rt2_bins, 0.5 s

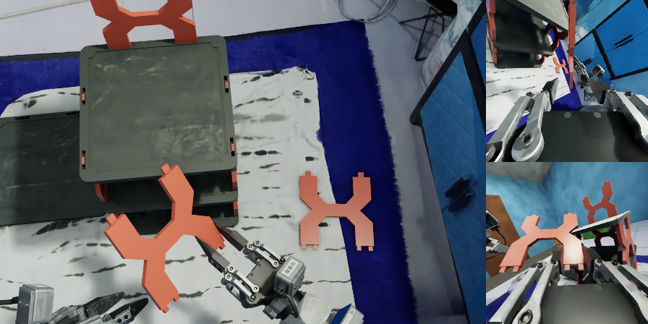R 344 99 306, 72 68 15, 69 -67 -29, 36. L 254 216 363, 45 -75 -48, -33 -64 69, 57. Camera 109 79 1188, 37 -4 -93, -12 -99 0

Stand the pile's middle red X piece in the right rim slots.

0 128 128 128 128 128 128 255 138 110 114 129 128 128 195
